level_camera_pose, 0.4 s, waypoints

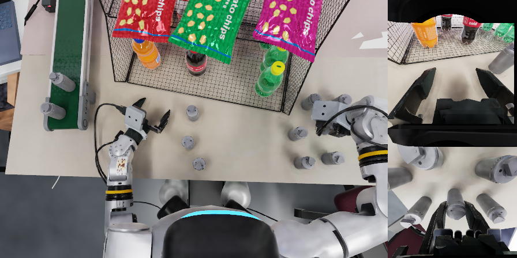R 344 656 120, -1 100 -1, 28 2 96, 34. L -149 681 190, 45 34 83, 89 -5 -46, 82. Camera 707, -5 98 18, 100 5 0
R586664280499600499528502596034 L463670297545534583589495454082

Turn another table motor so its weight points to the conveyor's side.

R586666280499600498475501597024
